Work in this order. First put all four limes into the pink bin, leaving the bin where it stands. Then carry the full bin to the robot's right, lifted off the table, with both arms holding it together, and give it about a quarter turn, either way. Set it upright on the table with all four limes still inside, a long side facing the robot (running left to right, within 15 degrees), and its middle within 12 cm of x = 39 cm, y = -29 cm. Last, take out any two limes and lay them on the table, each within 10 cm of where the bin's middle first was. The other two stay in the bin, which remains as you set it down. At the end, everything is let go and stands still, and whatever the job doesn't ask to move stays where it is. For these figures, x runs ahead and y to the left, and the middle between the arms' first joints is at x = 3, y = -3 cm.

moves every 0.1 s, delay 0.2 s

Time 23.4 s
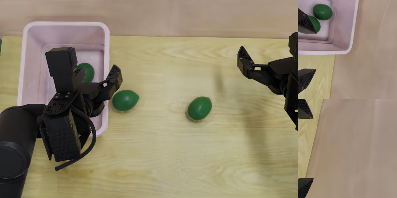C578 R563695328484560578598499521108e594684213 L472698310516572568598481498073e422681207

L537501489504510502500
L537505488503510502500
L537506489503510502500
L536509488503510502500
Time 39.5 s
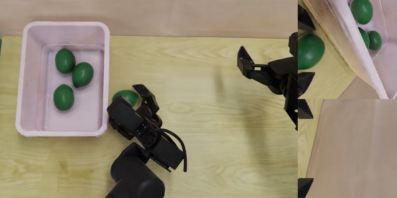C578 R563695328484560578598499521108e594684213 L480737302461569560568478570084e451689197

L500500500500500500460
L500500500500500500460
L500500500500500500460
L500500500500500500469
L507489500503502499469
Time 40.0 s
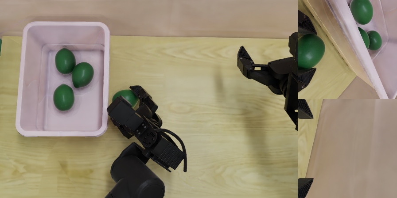C578 R563695328484560578598499521108e594684213 L480736302461569560568478570069e451689197

L513479500506504497469
L520461502510507494490
L522450502511508492490
L517444502511508491490
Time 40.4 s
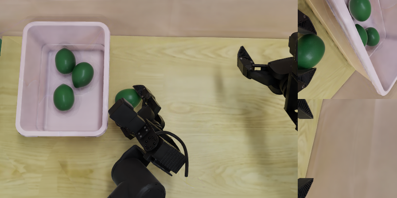C578 R563695328484560578598499521108e594684213 L483731302465567565570472566069e450689196

L512443503511507491490
L499443503509505492490
L490444503507505492490e484496492
L475453505505502493490e482495491
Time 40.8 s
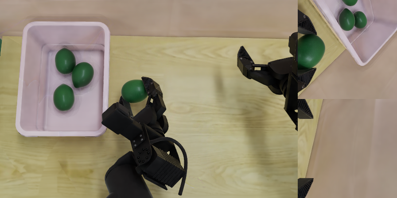C578 R563695328484560578598499521108e594684213 L489710303479560577572456554069e443688194

L466463503502500493490
L462476503499499495490
L463484503498499497490
L465497501496499497490e487494490
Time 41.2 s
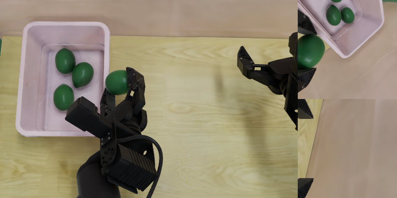C578 R563695328484560578598499521108e594684213 L480695304488559580568447550069e435685192

L465504501495499497490e490494488
L468513499493498496490
L471517500492498497490
L477525499490499497490
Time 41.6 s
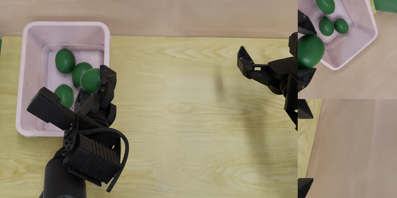C578 R563695328484560578598499521108e594684213 L466696304491566574565447555069e428683190

L480529499490500498490
L484531500490500498490
L488532500489500497490
L493533500489501497490
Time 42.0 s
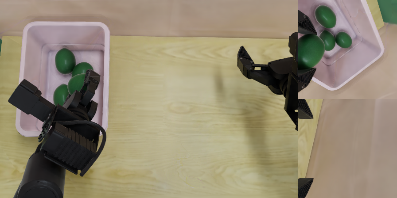C578 R563695328484560578598499521108e594684213 L458707303495577564562452563069e422680190

L495533501489501498490
L498531501490501499490
L500525501492501499490
L502520500494501499490
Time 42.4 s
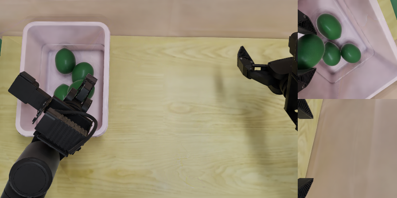C578 R563695328484560578598499521108e594684213 L456721303499586550561461569069e421680194

L501511500497500499490
L503509500497500499490
L503510500496501499490
L503510501496501500490e496498509
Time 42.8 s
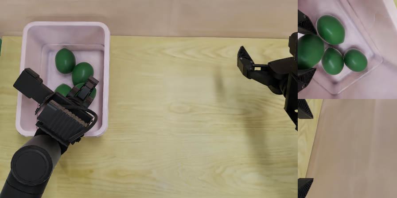C578 R563695328484560578598499521108e594684213 L456728303500590543560465572069e422681198

L502508501e494497508
L501507500498501500490
L502507500497501499490
L501507501
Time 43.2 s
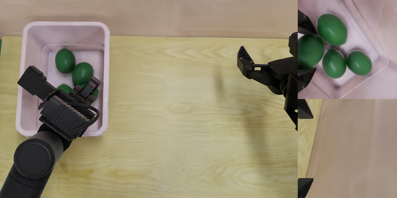C578 R563695328484560578598499521108e594684213 L457732303501592539561469573069e421680200

L502506501498500500490
L502504500e496498505
Le495497504
hold
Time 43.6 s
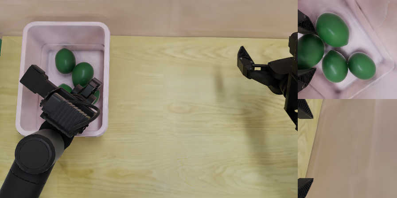C578 R563695328484560578598499521108e594684213 L457735303501593536561471574069e421680202

hold
hold
hold
R500500500500500500460 L500499501500501500514
R500500500500500500460 L500499500500501500511
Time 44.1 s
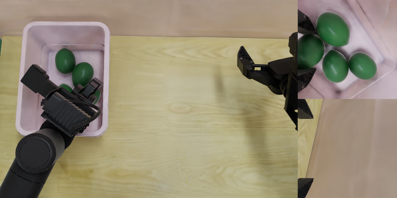C578 R563695328484560578598499521108e594684213 L458735303502593536561471574069e420680203

R496501498500499500460 L497495502504500503509
R493501497501498500466e519493495 L496490503507499506500
R487502494502496501482e525490490 L498482503511500508500e494497490
R488507491501495500491 L497477504514500510500e494497488
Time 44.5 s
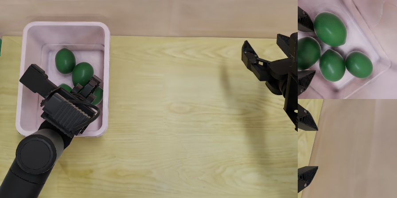C578 R562694328483560579598499521068e595684212 L456734304498592539562470573078e419679202

R481508488500493500500 L497476503514500512500
R480505489501493500500 L499476502514499512500
R478504488502493500500 L499477503514499512500
R476505486502493501500e515492489 L500478503513499512500
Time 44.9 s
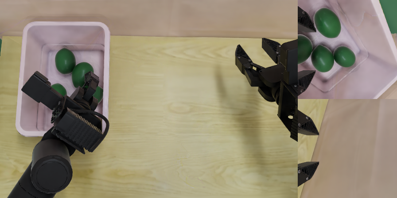C578 R556696325477558578596500529055e602681208 L452724307482581556566467568078e419679198

R474505485501492501500e514492491 L500477503512498512500
R474506484501491500500 L501477502511498513500e518508491
R470504484502490501500 L501478502510499514500e520509491
R468505482502490501500 L501480501510498514500
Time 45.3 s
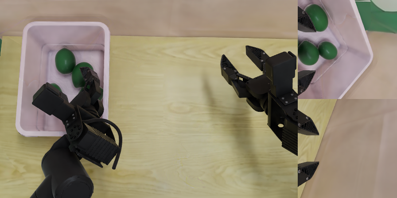C578 R547697320468555577592500538055e607678205 L450714309465563570570468564078e422681195

R467505481502490500500 L499481501508498515500
R466504480501489500500 L500485500506499515500
R479502487500493500500 L500490501504500508500e516505492
R479501489501494500500 L501493500501500507500e519506489
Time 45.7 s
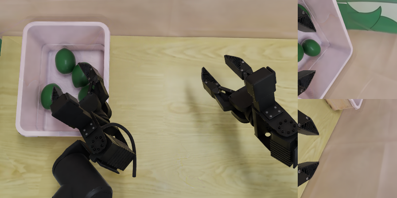C578 R534698313457552574586499551055e610676203 L449705310451543576575476562078e428683193

R472501486502491501500 L497488497502498511500
R478501488501493501500 L499489499502499507500
R480501488501493500500 L501492498500501506500
R472500485502491500500 L499487497500501509500e511502491
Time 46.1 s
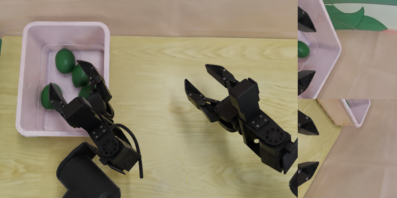C578 R525699308449551569580499560055e612675204 L449700310445532577577484561078e433685191

R479500488501493500500 L500488499500501506500e516503488
R479500488501493500500 L499492496498500503500
R473500485502490500500 L497487495498500506500
R479500488501492500500 L498489497499500504500
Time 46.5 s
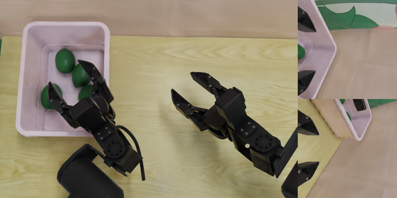C578 R516700303443550565574497567055e613674206 L449697309444528578579492560078e436685189

R480501489501492500500 L499489496498501503500e508501491
R473501486501490499500 L497486493496502503500e509500488
R481501489500493499500 L497490494
R480500489501492499500 L495490494496501500500
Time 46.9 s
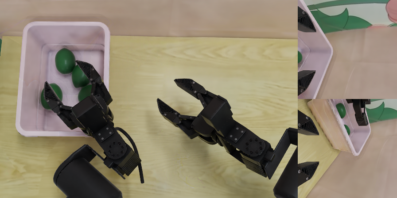C578 R507700298435549558565496576055e613674209 L448693307443527577580500560078e436685188

R473501485501489499500 L495489491493503499500
R481501489500492500500 L495488494497502499500e507500491
R481500490501491499500 L492489492496502497500e510500488
R473501485501487498500 L491491487491503494500
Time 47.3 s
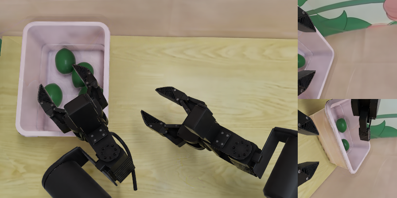C578 R498700293429549550555495583055e611675215 L446690305445532577582505557078e436685186

R481500490501492498500 L490487492496502497500
R480500491501491498500 L488488491496503495500
R472501485500486497500 L487493487491507491500
R481499491501491498500 L485488491496503495500
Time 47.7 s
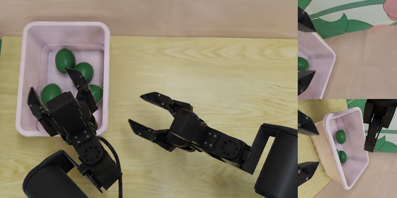C578 R490700289424550542545493589055e610675220 L444687302449541576584505554078e439685183

R482498492501491498500 L481491492497504495500
R475501486500487496500 L485498489493511490500
R470499487501486494500 L472498490495511491500e460484490
R470499488501486494500 L468503494497512493500e449475481
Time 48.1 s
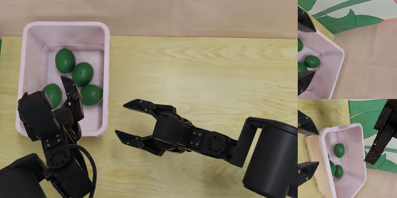C578 R480700282420553527527492596055e605675230 L441687297467557575591498541078e437684182

R471498490500487494500 L471517495498514497500
R476499492500490494500 L475521497500512500500
R480498493500492495500 L481521496500509500500
R485499494500495496500 L488517498501507501500
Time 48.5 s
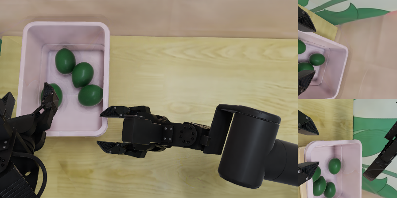C578 R469701277421561512508491599055e595673243 L433690296490561579597489521078e424677175

R489499497500497497500 L492515499502505502500
R492500497500497497500 L497514499502504501500
R494500498500497498500 L499513498501503500500
R494500498 L499511499501503501500
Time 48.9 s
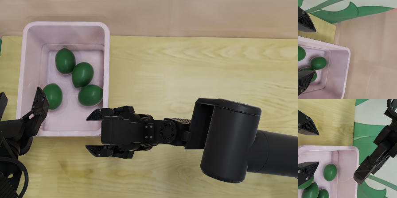C578 R463700275424565506501491600055e587672250 L428695296497557582599490511078e421671167

R494501498500498498500 L498510500501503501500
R494500497 L498510499500503500500
R494499498500498498500 L498510499501503501500
R497501498 L498507499
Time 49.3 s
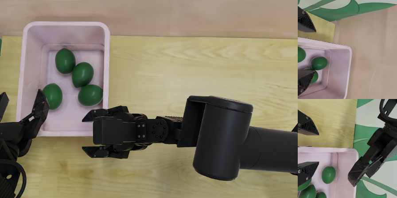C578 R461700274425566504497491600055e584671252 L427698297500555583599491506078e420668163

L500505498
hold
hold
hold
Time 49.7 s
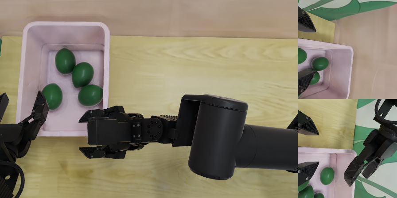C578 R460700274426567503496491600055e582670254 L427700297501554584600492504078e420666161

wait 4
R496505500500501499500 L495505495506503497477
R493509499 L489509491513505495477
R490514499500501498500 L491524490511502501482
R488519500 L500529497509500508493
R490518500 L508522508500500506500
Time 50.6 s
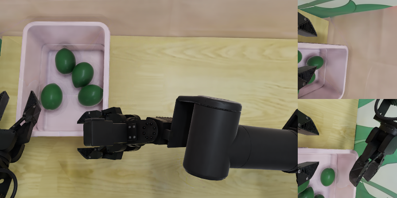C578 R458703273427569504497491600055e580671254 L424701296506543590599490498060e422663155

R494515500 L506517513493498502500
R495512500 L504502518494498502500
R496508500 L506498514497499501500
R498506501500500501500e504497503 L504497511497500499500
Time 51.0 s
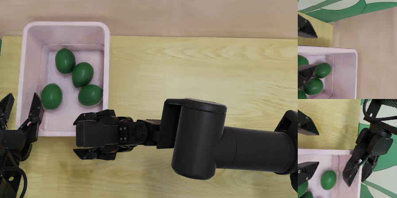C578 R455709273428570504497491600055e578672253 L423711298500545589600498501056e423666158

R498504501e505497503 L502500508496500497500
R501505503 L499497509497500498500
R499503502 L498499508497500498500
R500504502500500501500 L497500508497500497500
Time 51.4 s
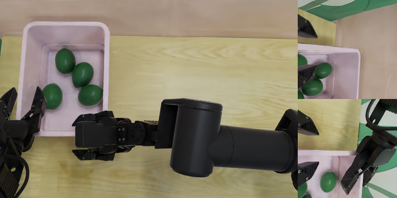C578 R454712273428569503497492600055e578671253 L424712302500551586600496502056e421669164

R499503502 L496502507496499497500
R500504501 L497501505
L499499503
hold
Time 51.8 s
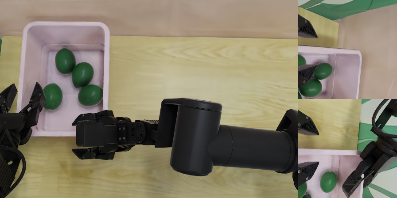C578 R453713274427569503496492600055e579671253 L423713304502556583600492503056e420671168

hold
hold
R500500500500500501460 L500500500500500500460
R500500500500500501460 L500500500500500500460
R501500500500500500460 L500500500500500500460
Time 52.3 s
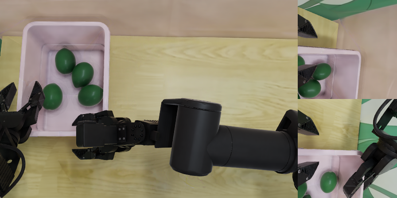C578 R453713274427568503496492600051e579671253 L423713305502556583600492503052e420672169

R500499500500500500472 L500500500500500500471
R500499500500500500484 L500499500500500500483
R499499495499499500487 L501499500500501499489
R502494495499499500487 L504494500500501499489
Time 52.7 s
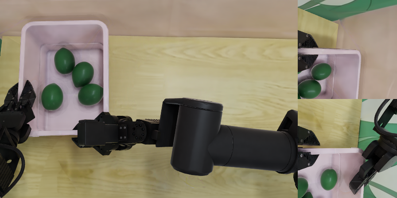C578 R454713275427568505498491600013e579671253 L423713305501556583600492503012e420672169

R505489495499500500487 L507490499500501500489
R513480493 L516480498
R519473493500501501490 L523471498501501500490
R524474494501503502490 L528470500503503500490
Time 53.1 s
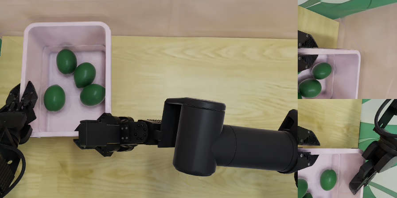C578 R456711274428569504497492600013e581671253 L425712304503557582600491503012e420672169

R526479493502504502490e522500492 L532474500503504501490
R517489494e515498497 L521486499501503500490
R517492496501504501490 L522488501502504500490
R523493493500506500490 L530489500502505500490
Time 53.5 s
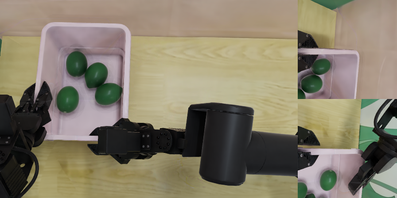C578 R466704270427569506501492600013e588671250 L436705302506558582600491499012e421673170

R516495495500504500490 L522491501502503501490
R516497497501504501490e515501489 L522492502502504501490
R522497495501507501490e520502483 L531493502502507500490
R515497496501505501490 L523494502502505500490
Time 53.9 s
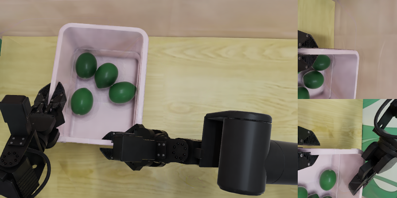C578 R473702268428569510507492599013e593673246 L445703301511557581599491493012e421674171

R515498497501505501490 L523494503502505500490
R520499496501508501490 L531494504502508500490
R514499497500506501490 L523495504502506500490
R514500498500506501490e513499489 L523496504502506500490
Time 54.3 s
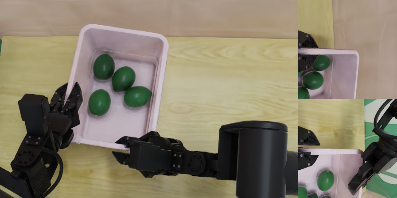C578 R481703266429569517515491598013e599673240 L456703301518557580598491485012e420674174

R520500498500509500490e517497485 L532496505501508500490
R514500499501506500490 L523496504501506499490
R513500500501506500490 L524496506502506499490
R518500500501509500490 L532498507501509499490
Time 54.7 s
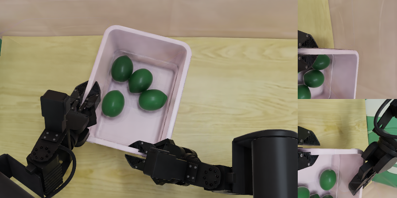C578 R487703264431569523525492597013e604674233 L466703302525557578597492475012e419676179

R513499499500507501490 L524498505501507499490
R513499500500507501490e513494492 L524497505501507499490
R517499501501510500490e515493491 L532497507501510499490
R512499503501507500490 L522496507501507500490
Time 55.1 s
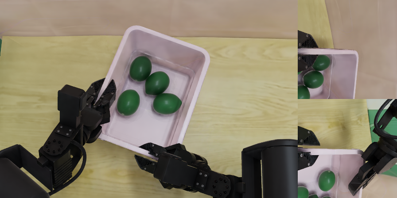C578 R493704264434569530534492594013e607674227 L476704304533557575594492466012e418677185

R511499503500507500490 L522496507501507500490
R516499504501510500490 L531496508501510499490
R511499503501508500490e509495494 L523496507501507499490
R511499504500508500490e509494497 L524496507501508500490
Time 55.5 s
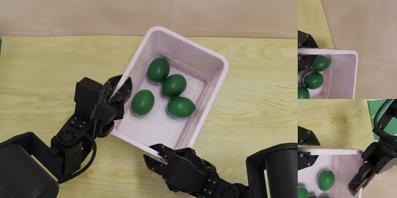C578 R499704264438569537545492589013e611673223 L486704306541557571589492455012e418678194

R514499507501510500490 L531496510501510500490
R510499505501508500490 L522495507501507499490
R511498505501508500490 L524495507501508499490
R514497508501511500490e503499490 L532494510501511499490
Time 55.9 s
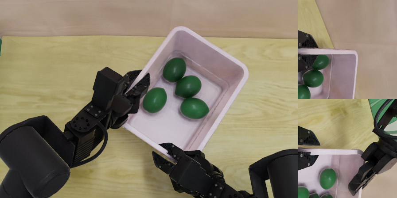C578 R503704265443569545555492583013e614672219 L496704308549557566583492445012e418679204

R510498506501508500490e504498496 L523494508501508499490
R509498508501508500490 L523495508501508499490
R513498510500512500490 L531495509501511499490
R509498508500509500490 L522495508501508499490
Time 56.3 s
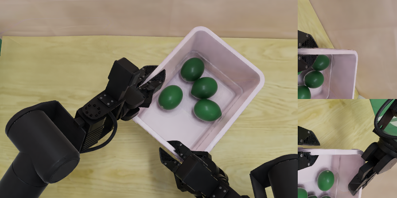C578 R508704267449568552565491576013e614672216 L506704311557557559575491435012e419678213

R509498510501509500490 L523495509501508499490
R513498513501512500490e496504492 L532494510501512499490
R509498510501509500490 L523495508501508500490
R509498511501509500490 L523495508501509500490
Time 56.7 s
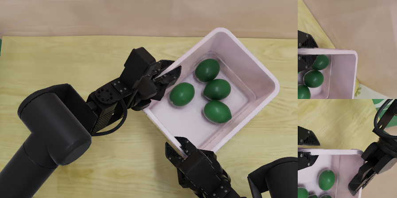C578 R512703270456569558575492566013e612674212 L516704313565557550565491425012e421677222

R512498514500513500490 L532496509501513499490
R509498511501509500490 L523495508501509499490
R508500513501510500490 L523496508501509499490
R512500516500514500490 L532497509500513499490
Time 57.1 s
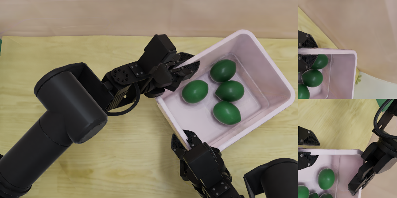C578 R515703274465569564583492555013e609677209 L526703316572556540554491416012e424674234

R509500512500510500490 L522497507500509500490
R508501515501511500490 L523498507501510500490
R511504519501515499490 L532500508501515499490
R509503514501511499490 L523499506501510499490
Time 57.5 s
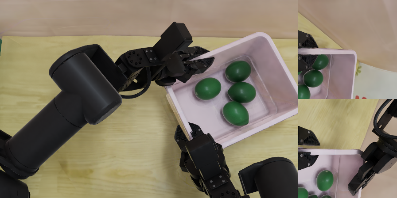C578 R518703279474569568591493542013e604679207 L535703319577557529541491409012e428670243

R506506513501510499490e476510486 L519503504501509500490
R507509515500512500490e470512482 L522506504500512499490
R507509515500512500490 L522508503500512500490
R505505510500507499490 L514503502500507500490
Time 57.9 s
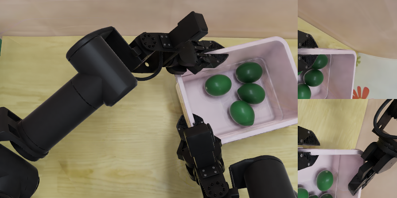C578 R521705284486568572596492526013e597683204 L544705321581556517526492404012e434666251

R503507507500506499490 L509504501500505499490
R503509508501506499490e485503490 L509505501500505499490
R502509507501505499490e485503489 L508507500500505499490
R502509504500505499490 L507507498500504500490
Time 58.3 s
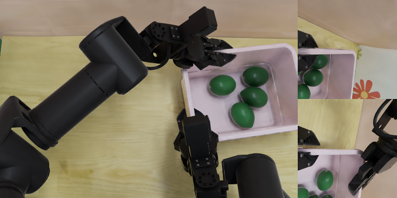C578 R522708288493568573598492516013e590685201 L549708322582556508516492402012e439663255

R502508504499504500490 L505507498500504500490
R502507504500504500490 L506506498500504500490
R502507505500504499490 L507506498500504500490
R501507504500504499490 L507506498500504500490
